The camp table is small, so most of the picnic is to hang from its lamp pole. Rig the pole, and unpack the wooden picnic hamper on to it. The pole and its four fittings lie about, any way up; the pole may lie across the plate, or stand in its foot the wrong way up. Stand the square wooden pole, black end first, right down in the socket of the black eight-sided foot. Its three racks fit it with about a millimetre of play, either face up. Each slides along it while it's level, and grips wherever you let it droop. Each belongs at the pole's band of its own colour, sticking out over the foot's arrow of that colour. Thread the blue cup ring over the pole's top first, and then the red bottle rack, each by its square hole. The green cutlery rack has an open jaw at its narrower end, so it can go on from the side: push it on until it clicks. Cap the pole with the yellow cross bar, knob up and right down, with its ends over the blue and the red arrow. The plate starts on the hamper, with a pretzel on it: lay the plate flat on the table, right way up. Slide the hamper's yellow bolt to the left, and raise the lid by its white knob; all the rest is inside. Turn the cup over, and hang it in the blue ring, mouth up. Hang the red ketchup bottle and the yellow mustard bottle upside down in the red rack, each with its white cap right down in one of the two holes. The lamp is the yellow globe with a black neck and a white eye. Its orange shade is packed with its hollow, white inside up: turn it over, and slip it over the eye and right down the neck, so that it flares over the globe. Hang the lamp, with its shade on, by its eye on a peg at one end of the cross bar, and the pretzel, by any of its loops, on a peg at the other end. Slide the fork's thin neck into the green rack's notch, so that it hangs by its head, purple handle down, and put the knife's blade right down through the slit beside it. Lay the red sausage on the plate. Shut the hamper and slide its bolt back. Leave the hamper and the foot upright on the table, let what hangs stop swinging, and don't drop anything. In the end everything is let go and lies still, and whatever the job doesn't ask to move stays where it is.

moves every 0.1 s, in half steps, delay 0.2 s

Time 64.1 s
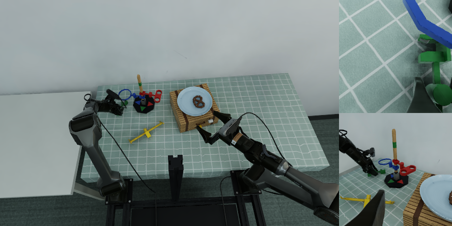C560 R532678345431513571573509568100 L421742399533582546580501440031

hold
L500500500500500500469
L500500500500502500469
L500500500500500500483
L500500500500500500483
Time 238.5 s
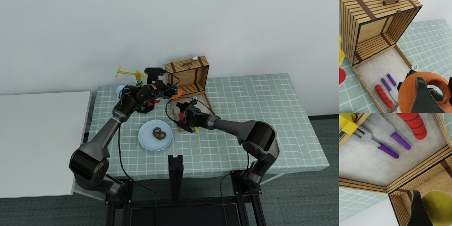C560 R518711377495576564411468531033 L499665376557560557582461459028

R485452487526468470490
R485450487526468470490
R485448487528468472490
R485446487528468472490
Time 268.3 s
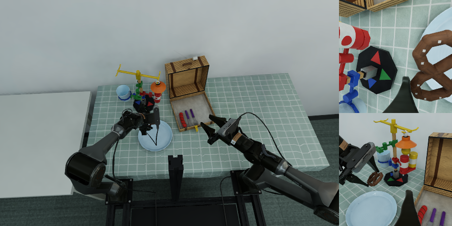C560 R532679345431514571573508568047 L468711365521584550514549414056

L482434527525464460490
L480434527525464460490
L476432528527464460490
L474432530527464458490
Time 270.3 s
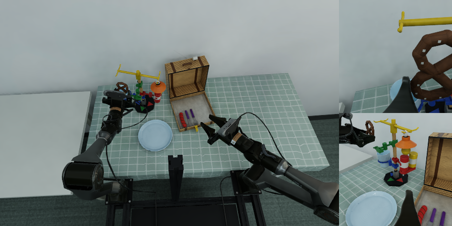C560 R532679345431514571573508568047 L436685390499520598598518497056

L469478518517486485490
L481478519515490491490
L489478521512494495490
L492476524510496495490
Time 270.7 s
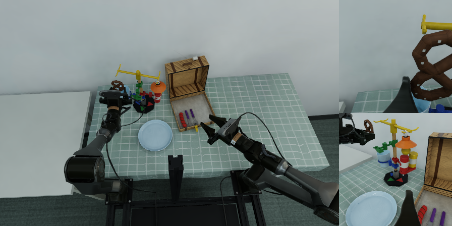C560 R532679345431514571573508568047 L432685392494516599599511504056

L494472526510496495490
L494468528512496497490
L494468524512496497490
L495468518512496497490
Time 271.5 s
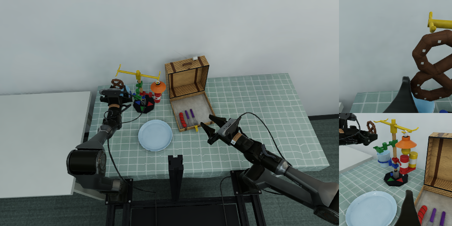C560 R532679345431514571573508568047 L432687396493516598599509506056

L495468510510498499490
L497474508508498499490
L498484504
L498492502
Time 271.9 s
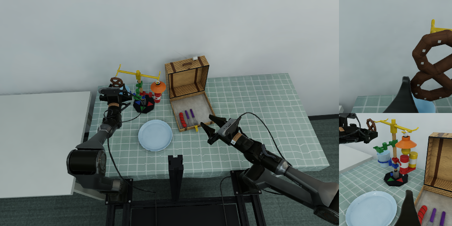C560 R532679345431514571573508568047 L431684397492513599599508507056

hold
hold
hold
L501500512
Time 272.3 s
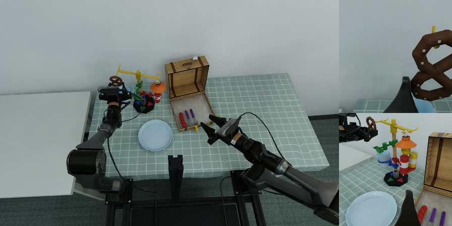C560 R532679345431514571573508568047 L431683397492511599599508508056

L504500524500502502490
L506502532
L506506530
L507508520
L507510519
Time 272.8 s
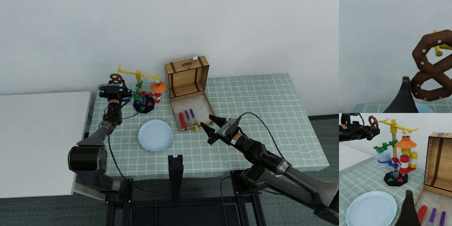C560 R532679345431514571573508568047 L431682402492510599599508508056

L507510517
L505510518
L503508514
L501512510
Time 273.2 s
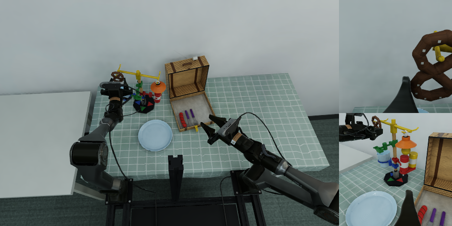C560 R532679345431514571573508568047 L432683404492511599599508507056

L499516508
L498516506
L500510504
L500506502
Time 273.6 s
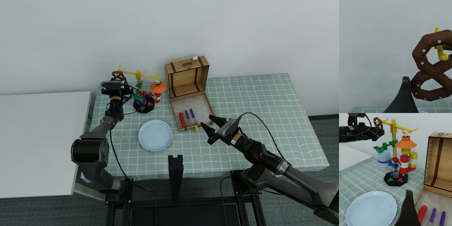C560 R532679345431514571573508568047 L432685406492511599599509507056

L502504502
L502504500
L504502500
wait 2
L502502500500500500515
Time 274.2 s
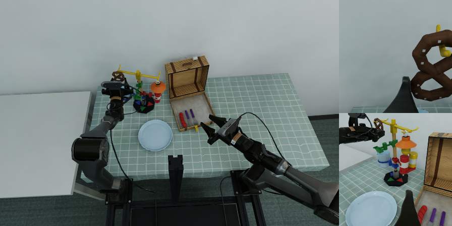C560 R532679345431514571573508568047 L432685406492511599599508507056

L500502500500498500515
L500502500500498500513
hold
hold
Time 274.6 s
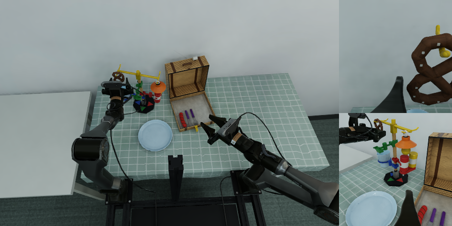C560 R532679345431514571573508568047 L432685406492511599599508507069

hold
hold
hold
hold
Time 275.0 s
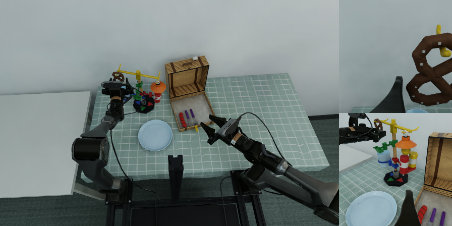C560 R532679345431514571573508568047 L432685406491511599599508508069

hold
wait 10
R493510508490502495500 L504498474
R489520517482502493500 L507496450498502500500
R484528523477504488500 L517496425496506500500
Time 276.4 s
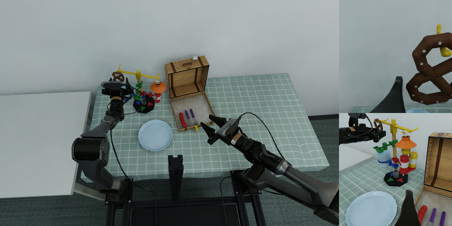C560 R532679345431514571573508568047 L432685406491511599599508508069

R480542529469504482500 L524492415494508498500
R482544529469504482500 L525496424494508496500
R486544529469506484500 L531500426492512495500
R486544529469508484500 L535502422490516495500
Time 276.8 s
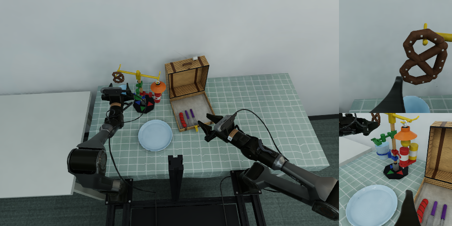C560 R529683348434528570574510566047 L435683394495512599600508504069

R486544531469508484500 L540502418488518495500
R486546531469510482494 L544502415490520495500
R486548531469510482494 L544502415492522497500
R488548533471510480500 L542502415494522500500
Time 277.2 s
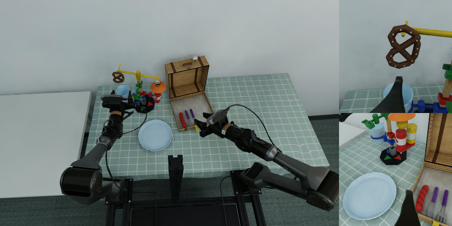C560 R526688353439543566577515562045 L441682382503515599600505496069

R486548533471510480500 L540502415496520502500
R486550533471510478500 L536502412498520502500
R486548531471510480500 L532502414498520502500
R484556535467512478495 L530504412498520500500
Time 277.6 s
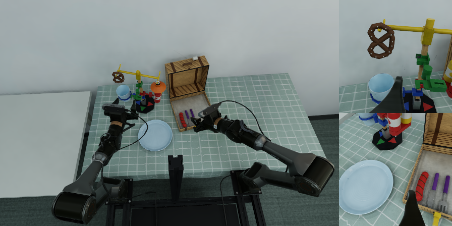C560 R523696358447560561582516556042 L447680368514515598599505485069

R479564539464512473495 L528504412498520500500
R479574539462516471495 L516510439498512500500
R481578537462518469500 L506512468496506502500
R484582533462520469500 L501512488
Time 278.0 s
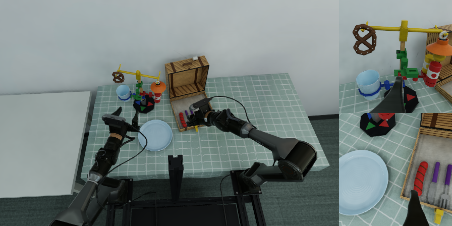C560 R519704364459575551586514548036 L452677355524512596597505475069

R484580531464518469500 L500512494
R491560519476514476500 L500510496
R493554516479512481500 L498510496
R493548514481512481500 L500510496
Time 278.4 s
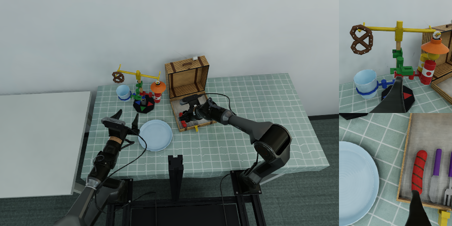C560 R516715370475589539592509537035 L452678354525513596597505475069

R493548514481512483500 L500506498
R495544510483512483500 L500502498
R500532506489508487500 L500500500
R502526504491508489500
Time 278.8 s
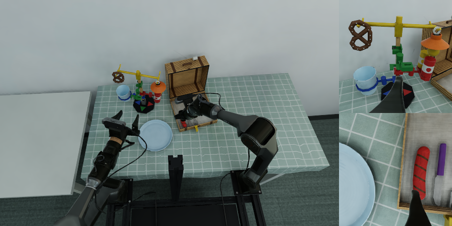C560 R514722372484593532595505531035 L452679354525515596597505474069

R502524504493506489500
R502526504491506489500
R502526504491506489500
R502526502491508489500
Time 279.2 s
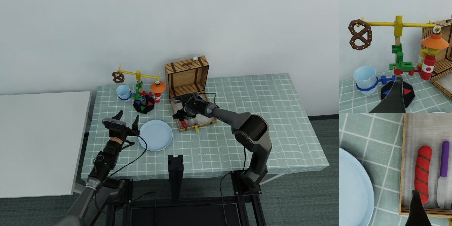C560 R513725373488595529596503528035 L452680354525515596596505474069

R502526502491508489500
R504522500493506491500
R506516498494504494500
R506510498496502494500
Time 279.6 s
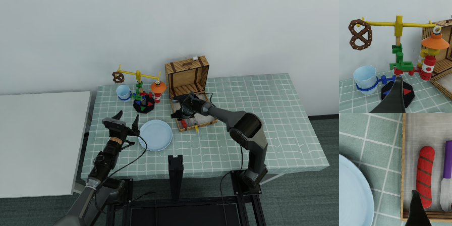C560 R512727374492596526597501525035 L452680354525515596597505474069

R506508498
R506508498
R506510496
R506508498
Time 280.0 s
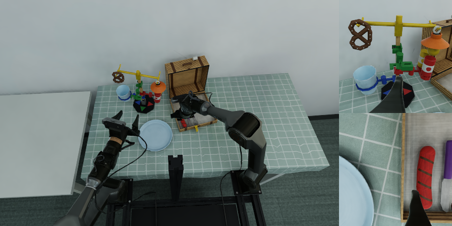C560 R512727374493596526597501524035 L452680354525515596597505474069

R504504498
hold
hold
hold
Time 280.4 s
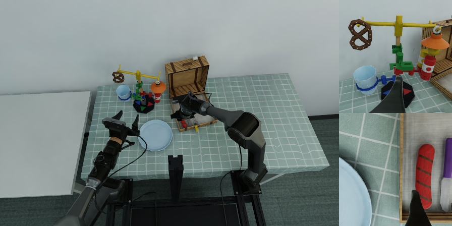C560 R513728374494597525597499524035 L452680354525515596597505474069

hold
R498522506
R497538510
R499538508498500500500
R497536510
R497532510
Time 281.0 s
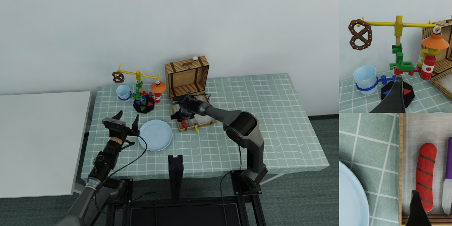C560 R512732374496597524597498524035 L452680354525515596597505474069

R497532510
R499526510
R501522510
R503520510
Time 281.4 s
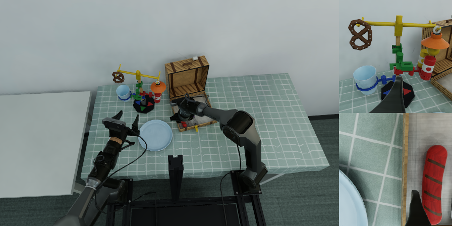C560 R511737375496597524597498525035 L452680354525515596597505474069

R503522510
R503522508
R503522508
R503516508
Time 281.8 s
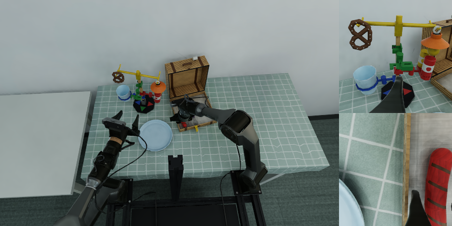C560 R511740375495597524597499525035 L452680354525515596597505474069

R504510506
R504506506
R504504504
R504504504
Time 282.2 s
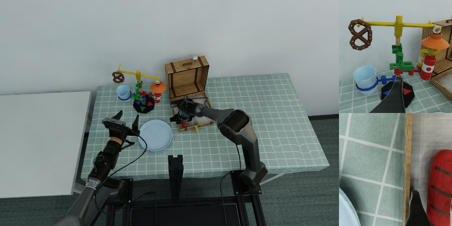C560 R511741376496597523597499525035 L452679354525515596597505474069

R504504504
R502502504
hold
hold
hold
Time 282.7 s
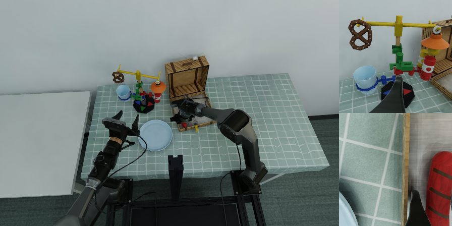C560 R512742376495597524597499524035 L452679354525515596597505474069

hold
R502500500498502500465
R502500500498502500465
R500500500500500500480
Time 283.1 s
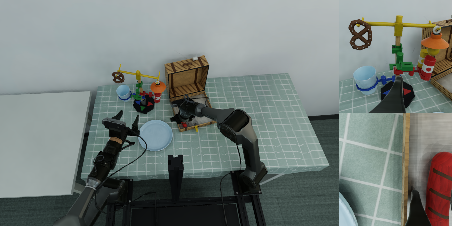C560 R512742376495597524597499524021 L452679354525515596597505474069

R500500498500500500480
R500500498500500500480
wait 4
R498476498
R498450498
R490436495500496500490
R480424495500494502490
R459436487500484504490
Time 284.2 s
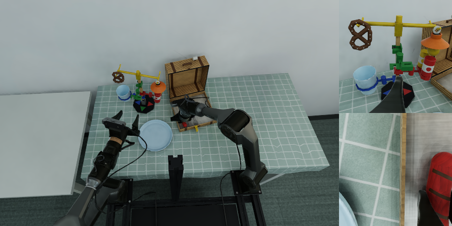C560 R512739377496597524597498524021 L452679354525515596597505474069

R445452480500478504490
R426470469500468504490
R416482464500464502490
R424492465500468502490
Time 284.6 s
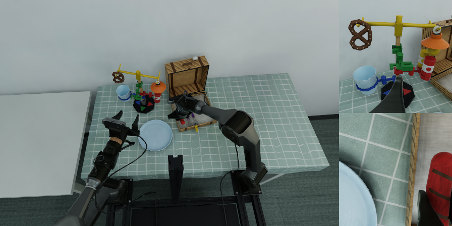C560 R506731375493597524595499532021 L452679354525515596597505474069

R427500459498468500490
R427504453496468500490
R425504451496466500490
R427506447496466500490
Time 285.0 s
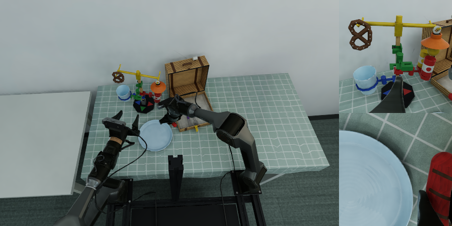C560 R494731370488597522587500549021 L452679354525515596597505474069

R433506449498468500490
R441504454498470500490
R453502461498476500490
R462500467498480500490
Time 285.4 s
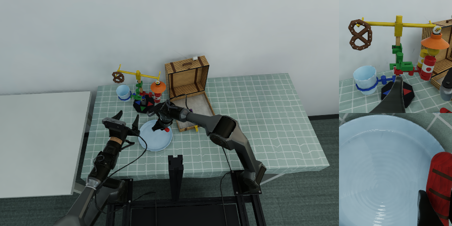C560 R483734362485597518578500563021 L452679354525515596597505474069

R468498472498484500490
R474498476498486500490
R477496480498488500490
R479496481498490500490
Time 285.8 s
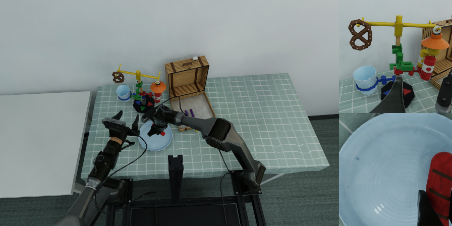C560 R478735358484597516572500570021 L452679354525515596597505474069

R479496481498490500490
R479496481500490500490
R481496481500490502490
R485494485498492502490
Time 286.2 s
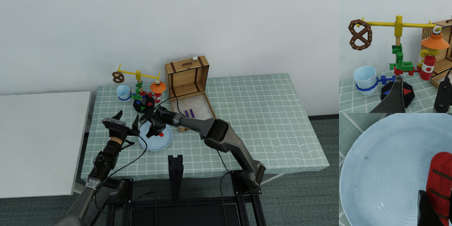C560 R476735356484597516569500572021 L452679354525515596597505474069

R489494491
R490494493
R492494493
R492492493
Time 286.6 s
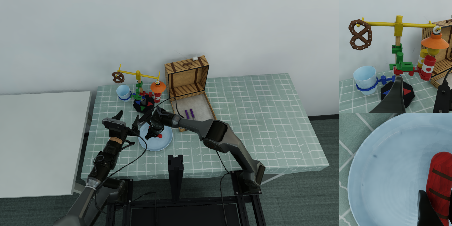C560 R475735355483597515567500574021 L452679354525515596597505474069

R494492494
R496494496
R498496496
R498496498
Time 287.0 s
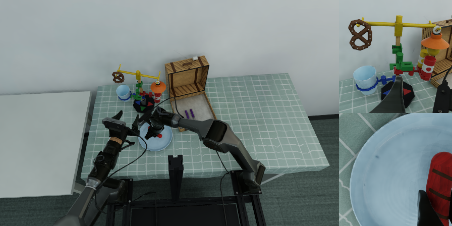C560 R475735355483598514567501574021 L452679354525515596597505474069

R498496498
hold
hold
hold
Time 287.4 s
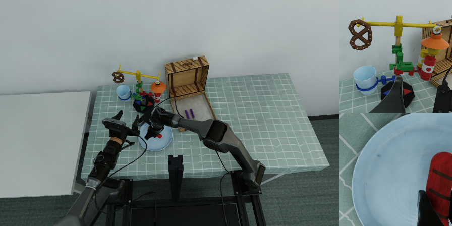C560 R474735354483598514566501575021 L452679354525515596597505474069

hold
R500512500502500500490
R500520500504500498490
R500528500
R500524502
R502526506
R504526506506502498490
R504528506506502498490
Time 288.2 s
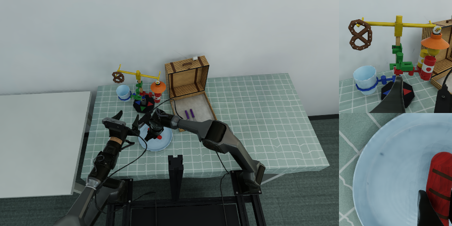C560 R474737354483598514566500575021 L452679354525515596597505474069

R502528506506500498490
R502528504
R502522506
R502516504
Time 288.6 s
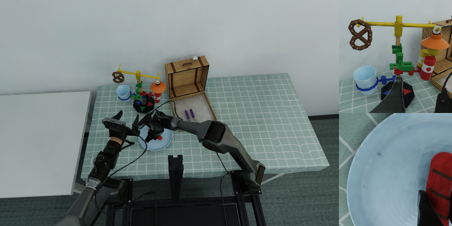C560 R474740354484597516565499576021 L452679354525515596597505474069

R502512506
R502510504
R502510504
R502510504
R502510504
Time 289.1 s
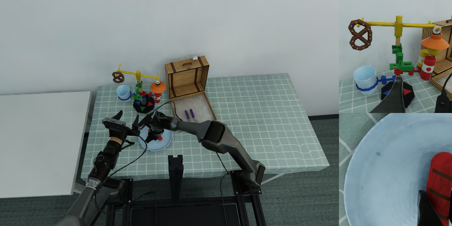C560 R474741354484597516565498576021 L452679354525515596597505474069

R500506502
hold
hold
hold
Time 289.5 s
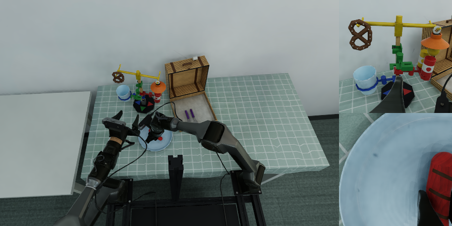C560 R475742354484597517566497575021 L452679354525515596597505474069

hold
R500500500500500500515
R500500500500500500515
R500500500500500500512
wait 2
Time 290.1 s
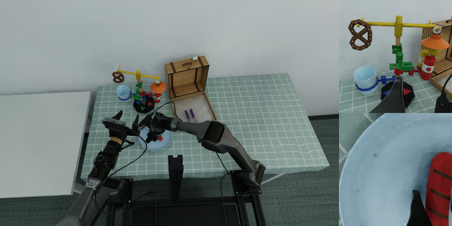C560 R475742354484597517566497575034 L452679354525515596597505474069

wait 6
R504478496
R509456493
R518442495502504502500
R528436498502506502500
R545450513504512502500
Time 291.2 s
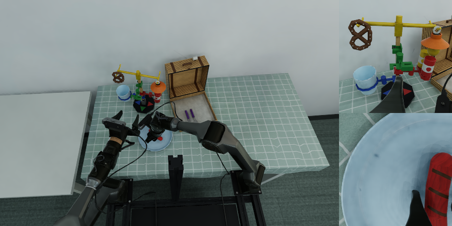C560 R475738354483597518566498575034 L452679354525515596597505474069

R556466526504516502500
R569478541506522504500
R574484555510526507500
R574484557509526509500
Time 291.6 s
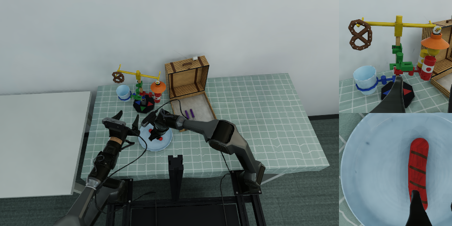C560 R483733355484597520571497571034 L452679354525515596597505474069

R572484557511526509493
R572484557511526511493
R574486557511526511500
R551486542507518509500
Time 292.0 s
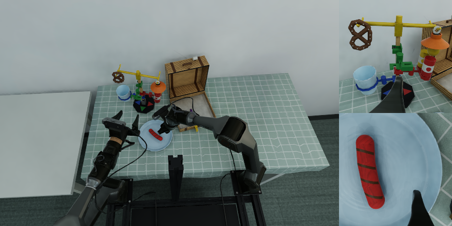C560 R495733364485595527580496560029 L452679354525515596597505474069

R553486542508518507500
R559486546510520507500
R573486553511526509500
R553486542508520507500
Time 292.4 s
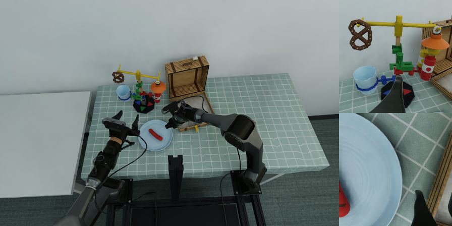C560 R504732370485593532586496550028 L452679354525515596597505474069

R553486542508520507500
R555486542510518507500
R559488544510520507500
R553488540510518507500
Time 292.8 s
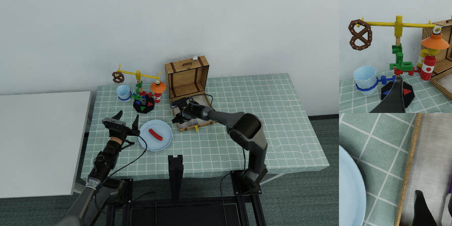C560 R513732377487592538592497540028 L452679354525515596597505474069

R534488526506512504500
R529488522506510504500
R527488520506508504500
R527488520506510504500
